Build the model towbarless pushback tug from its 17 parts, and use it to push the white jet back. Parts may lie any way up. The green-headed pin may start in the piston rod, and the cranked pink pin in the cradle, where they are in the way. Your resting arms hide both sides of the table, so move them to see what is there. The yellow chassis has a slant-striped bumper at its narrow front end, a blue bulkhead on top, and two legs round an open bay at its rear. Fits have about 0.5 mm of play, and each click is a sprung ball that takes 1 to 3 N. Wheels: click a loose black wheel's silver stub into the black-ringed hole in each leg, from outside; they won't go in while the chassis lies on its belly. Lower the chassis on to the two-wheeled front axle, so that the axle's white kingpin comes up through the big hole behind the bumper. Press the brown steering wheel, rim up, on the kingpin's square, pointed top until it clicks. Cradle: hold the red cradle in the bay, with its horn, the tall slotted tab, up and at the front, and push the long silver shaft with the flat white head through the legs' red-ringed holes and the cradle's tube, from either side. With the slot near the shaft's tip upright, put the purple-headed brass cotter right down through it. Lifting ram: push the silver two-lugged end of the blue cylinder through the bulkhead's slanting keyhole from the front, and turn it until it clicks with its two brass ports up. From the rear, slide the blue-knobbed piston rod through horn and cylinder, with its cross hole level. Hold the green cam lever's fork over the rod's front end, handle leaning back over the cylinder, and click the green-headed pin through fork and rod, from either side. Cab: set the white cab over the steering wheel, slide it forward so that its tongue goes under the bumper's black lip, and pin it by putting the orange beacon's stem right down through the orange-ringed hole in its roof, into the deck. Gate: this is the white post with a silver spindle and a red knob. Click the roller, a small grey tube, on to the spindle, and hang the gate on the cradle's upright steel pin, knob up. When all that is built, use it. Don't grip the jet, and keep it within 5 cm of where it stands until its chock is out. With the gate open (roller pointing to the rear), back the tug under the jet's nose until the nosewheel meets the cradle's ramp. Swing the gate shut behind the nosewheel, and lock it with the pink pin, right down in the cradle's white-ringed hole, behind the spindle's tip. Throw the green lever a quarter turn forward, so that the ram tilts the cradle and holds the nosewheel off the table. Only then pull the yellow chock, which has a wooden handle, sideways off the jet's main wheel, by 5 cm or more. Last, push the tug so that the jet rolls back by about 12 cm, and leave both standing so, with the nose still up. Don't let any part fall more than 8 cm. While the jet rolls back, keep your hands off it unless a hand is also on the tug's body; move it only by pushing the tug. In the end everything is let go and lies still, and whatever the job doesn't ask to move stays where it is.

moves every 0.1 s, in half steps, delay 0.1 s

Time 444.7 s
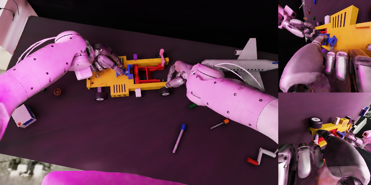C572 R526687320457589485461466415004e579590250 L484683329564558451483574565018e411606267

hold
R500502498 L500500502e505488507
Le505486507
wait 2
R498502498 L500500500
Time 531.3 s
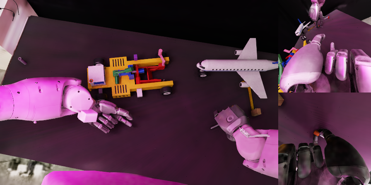C572 R579699284533593516527506404012e592575240 L491684282592499460488594469036e406593267

R500500500500500502490e507502493
R500500498500500500490
R500500500500500500490
hold
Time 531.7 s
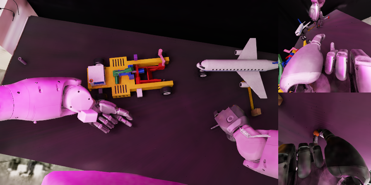C572 R579699284532593516527507404012e593574239 L491684282592499460488594469036e406593268

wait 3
R479488497501490504490 L506498497
R459474495499480508490 L511498492502498502500
R428464492498464514490 L516496489507498503500
R403462488499450518490e508476487 L518494487509498503500e514472512
R396464487499446516490e505484491 L514494489507498503500e518472513
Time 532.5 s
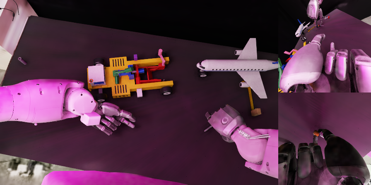C572 R561691281515596522555511417012e592570239 L495682279592502462487595472036e407591268

R396468485499444516490 L509496492
R392470486498442514490 L504500497
R392474486498442512490
R392478486498442511490
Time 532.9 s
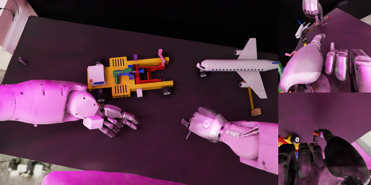C572 R541685278497597523581516443012e588568241 L496682279592503462486595473036e409589269

R392480484500440510490 Le515486508
R392484484499438508490e461512531 Le518484509
R392488484501438506490e459520531
R404494486501446504490
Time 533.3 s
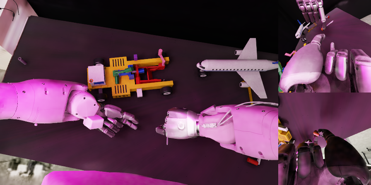C572 R517682274481597518596522485012e579569248 L496682279592502462486595473036e410588270

R415498486500452502490
R442504491502468502490
R464508494502482500490e493526507 Le515486508
R485506496500492500490e508520501 Le515488506
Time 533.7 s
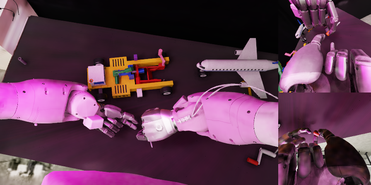C572 R504682272476596513597523510012e571572253 L496682279593503462486595473036e411587270

hold
hold
hold
hold
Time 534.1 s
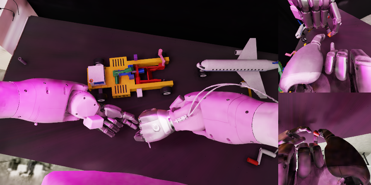C572 R504682272476596513597523510012e572574253 L496682279592503462486595473036e412586271

hold
hold
hold
L512500496
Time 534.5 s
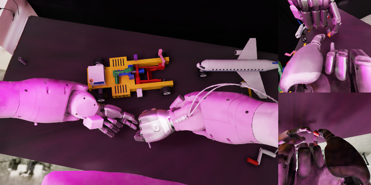C572 R504682272476596513597523510012e572574253 L496682279592503462486595473036e413586271

L523502492498502498500
L534506486498504498496
L540506483498504498500
L530504487498502500495
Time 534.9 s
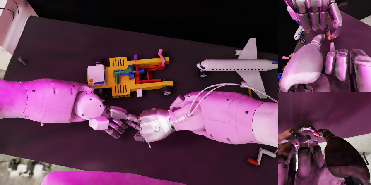C572 R504682272476596513597523510012e572574253 L503683277592501460487595472032e416587272

L519502491e523498506
L510502496500500500487e519494505
L504502501500500500488
L500500502500500500481
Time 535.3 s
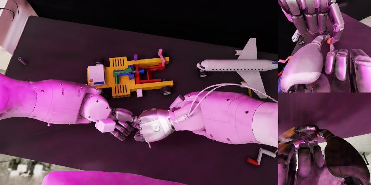C572 R504682272475596513597524510012e572574253 L505683276592501460486595472016e419588273

L500498502500500498486
L500498502500500498490
L502498500500500500490
L502498500500500500490
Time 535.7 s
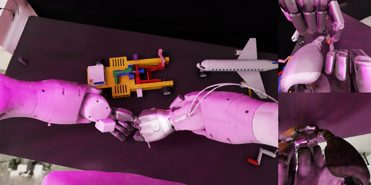C572 R504682272475596513597524510012e572574253 L505683276592501460486595472012e420588273

hold
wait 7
R502502500500500498532
R502502500500500498532
R502502498500498498523
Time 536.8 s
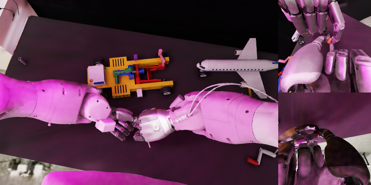C572 R504682272476596513597523510037e572574253 L506682276592500460487595472012e420588273

L496506501
L496504501
hold
hold
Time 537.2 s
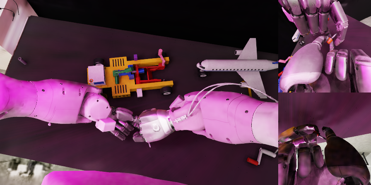C572 R504682272476596513597523511039e572573253 L505683276592501460487595472012e420588273

R504486499
R506474497
R509458494
R515446493e540468473
R512456496e540482475
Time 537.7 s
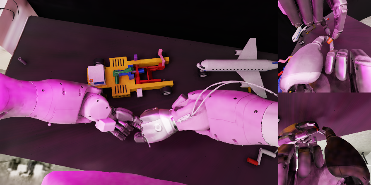C572 R506674271476596512597523511039e574569251 L505683276592501460487595472012e420588273

R508472499
R504486497
hold
hold
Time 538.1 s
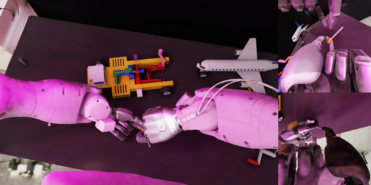C572 R507670271476596513597523511039e580566247 L505683276592501460487595472012e420588273

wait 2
R524498496498514500500
R546494494496526499500
R575498489493542497500 L488486512509502503490
R595502486489556498500 L473470523519506507490
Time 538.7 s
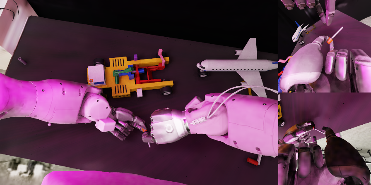C572 R516670269480597514597522492039e587565240 L504682277591503459485595474012e418584273

R603506485490560500500e585502417 L451454545538508510490
R603508485492558501500e580508410 L433448562553508511490
R601510485492558501500 L432450566557506513490
R603512485490560504500 L436454564559506510490
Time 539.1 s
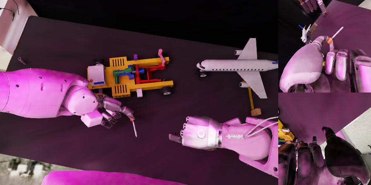C572 R539672266486598514584519449039e602565223 L491673288587526459476597509012e411571270

R603514485490560504500 L437460559560506508490
R601514485492560503500 L439464557560504508491
R599516485493558505500 L442468554558504509491
R601518485493558505500 L444472552560504508491
